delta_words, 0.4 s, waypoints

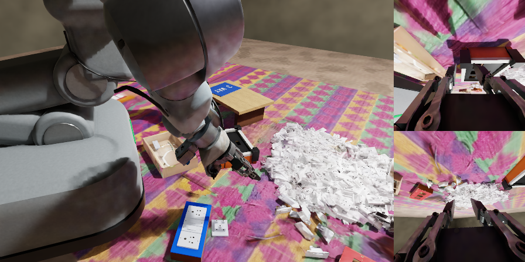R 168 492 584, 68 71 18, -25 0 97, 40. L 46 584 1023, 14 84 -52, 97 0 25, 40. Camera 663, 0 51 86, 100 0 0

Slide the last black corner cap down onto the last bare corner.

R right 0 tipaway 0 open 1 L left 23 up 11 away 49 tipaway 9 cw 3 open 1
